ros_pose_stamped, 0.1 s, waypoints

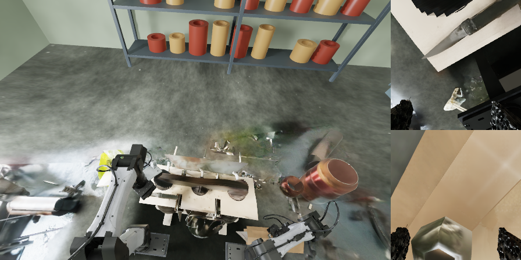R 142 -517 -415, 1 0 -100, -80 -60 -1, 73. L 181 253 151, -1 0 -100, -56 -83 0, 67. Camera -41 27 889, 62 4 -79, 10 -99 3
right_pose: {position: {x: 0.1420, y: -0.5169, z: -0.4152}, orientation: {x: -0.893, y: 0.449, z: -0.002, w: 0.002}}
right_gripper: {position: 0.0734}
left_pose: {position: {x: 0.1805, y: 0.2527, z: 0.1510}, orientation: {x: 0.957, y: -0.292, z: -0.005, w: 0.001}}
left_gripper: {position: 0.0671}

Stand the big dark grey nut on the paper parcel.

right_pose: {position: {x: 0.1407, y: -0.5145, z: -0.3441}, orientation: {x: -0.894, y: 0.447, z: 0.004, w: -0.002}}
right_gripper: {position: 0.0738}
left_pose: {position: {x: 0.1808, y: 0.2533, z: 0.1501}, orientation: {x: 0.957, y: -0.290, z: -0.007, w: -0.001}}
left_gripper: {position: 0.0680}
